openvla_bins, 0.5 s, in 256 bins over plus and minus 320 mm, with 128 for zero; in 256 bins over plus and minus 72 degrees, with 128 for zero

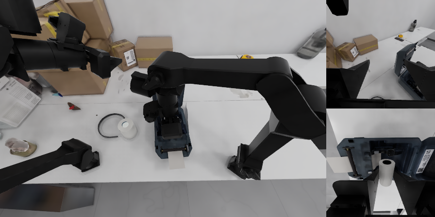R 33 50 449, 13 55 82, -6 -82 56, 27. L -172 -165 359, 54 -34 77, 81 45 -37, 86. Camera 532, -1 -58 -81

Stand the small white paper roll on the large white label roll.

117 118 114 136 109 152 61 128 128 128 128 128 128 254
